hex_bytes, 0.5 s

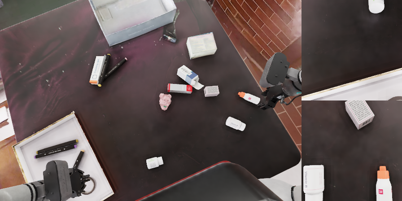R 392 683 201, -4 100 2, 43 0 90, 45. L -227 707 -64, 38 92 10, 27 0 -96, 8. Camera 751, -1 96 28, 100 1 0

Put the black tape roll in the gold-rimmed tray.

7C885B8218008008004F47B07FB8C0800800800FFF
